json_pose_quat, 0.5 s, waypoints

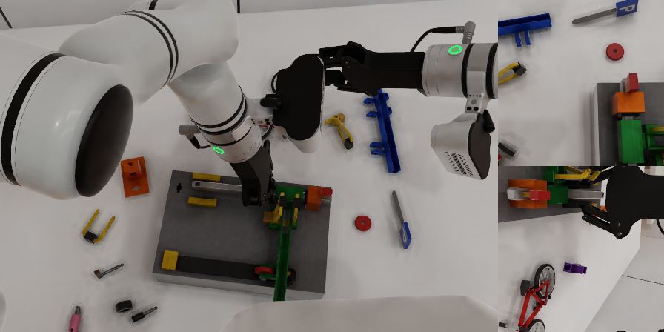R 477 -94 184, 42 77 -48, 5 51 86, 32. L 366 -19 76, -6 -26 -96, -98 21 0, 14. Camera 87 33 753, 42 -4 -91, -10 -100 0
{"right": {"position": [0.477, -0.094, 0.184], "rotation": [0.174, 0.126, 0.850, 0.480], "gripper": 0.032}, "left": {"position": [0.366, -0.019, 0.076], "rotation": [0.107, 0.623, -0.770, 0.084], "gripper": 0.014}}

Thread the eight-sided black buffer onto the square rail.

{"right": {"gripper": 0.033}, "left": {"position": [0.369, -0.001, 0.109], "rotation": [0.108, 0.618, -0.774, 0.081]}}
